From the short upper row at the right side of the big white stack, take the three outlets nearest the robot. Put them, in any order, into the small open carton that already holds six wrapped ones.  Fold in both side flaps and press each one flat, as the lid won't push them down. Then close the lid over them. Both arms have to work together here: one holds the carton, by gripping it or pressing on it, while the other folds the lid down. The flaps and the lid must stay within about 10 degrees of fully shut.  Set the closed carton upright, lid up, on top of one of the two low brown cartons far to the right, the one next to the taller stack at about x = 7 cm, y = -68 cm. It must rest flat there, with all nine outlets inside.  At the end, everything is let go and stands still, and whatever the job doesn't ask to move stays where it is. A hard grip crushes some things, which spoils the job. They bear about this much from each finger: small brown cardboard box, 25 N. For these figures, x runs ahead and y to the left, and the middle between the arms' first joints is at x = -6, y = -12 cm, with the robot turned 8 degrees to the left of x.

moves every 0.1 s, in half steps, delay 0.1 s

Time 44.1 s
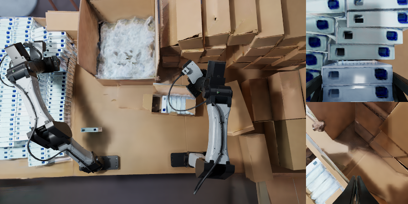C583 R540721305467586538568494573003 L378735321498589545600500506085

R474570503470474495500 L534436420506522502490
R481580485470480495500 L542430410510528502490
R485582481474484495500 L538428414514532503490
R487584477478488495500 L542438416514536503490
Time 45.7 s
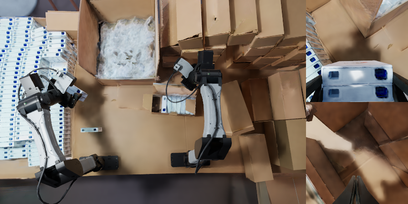C583 R536738307466592522557501582003 L413727288527588539582501442085

R500500494 L594472465504536496490
R500500494 L596472465504536496490
R500500494 L596472463504536496490
R500500496 L590472462504534496490
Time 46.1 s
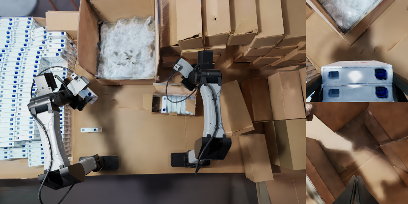C583 R536738306466592521557502582003 L429726286535587534567503426085

L590472462504534494490
L592472461504536494490
L586474462502532494490
L588474462502534494490
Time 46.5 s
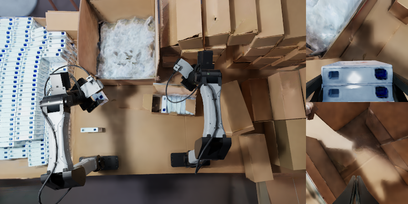C583 R536739306466592521557502582003 L443725284541587528552503414085

L588472460502534494490
L582472462502532494490
L584470464502534494490
L586468466504534494490
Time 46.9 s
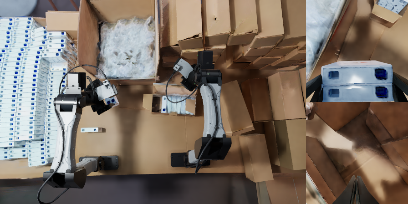C583 R536739306466592521557502582003 L455725281545587521537503407085

L583466472504532494490
L585468476504532496490
L585472480502532498490
L587478478500532498490
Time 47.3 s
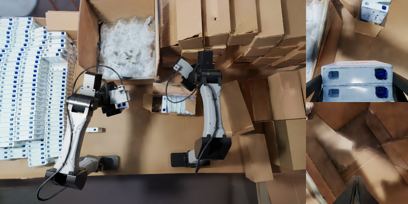C583 R536739306466592521557502582003 L470723278548586514519506402085

L585480482500528504490
L583480484500522508490
L582478490503520512490
L578482494505512518490
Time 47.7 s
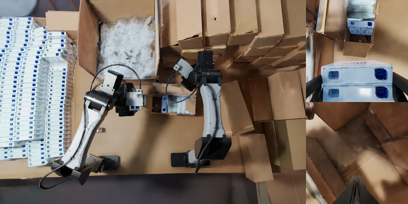C583 R536739306466592521557502582003 L489721276548587507499508400085

L572486498505506524490
L566488499505502526490
L558496501505500528490
L546506502505496526490
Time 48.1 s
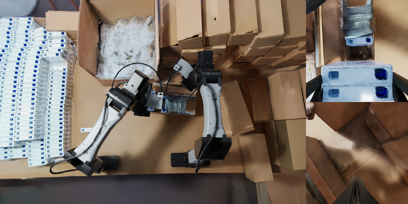C583 R536739306466592521557502582003 L502721276541591507490512401085

L534510500503494524490
L520508501503492520490
L506508502503490514490
L496510500502490510490
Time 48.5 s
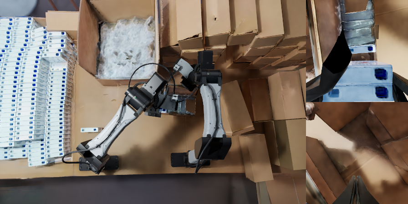C583 R536739306466592521557503582003 L510724276533594508487513402085

L492512500502490508490
L494516500502492506490
L498512500502492504490
L502506502504492502490
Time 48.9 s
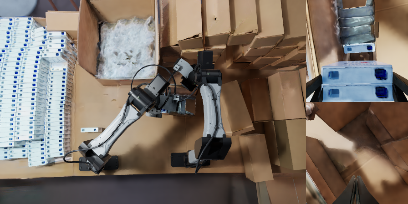C583 R536739306466592521557503582003 L510728275530595507487511401085

L502504504504494500490
L502504504504494500490
L498498504504494500490
L498492504504494500490
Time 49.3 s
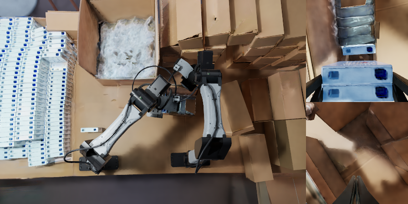C583 R536739306466592521557503582003 L510731275530595507487511401085

L496488502504494500490
L496488500504494502490
L496488500504494502490
L494488500504494502490
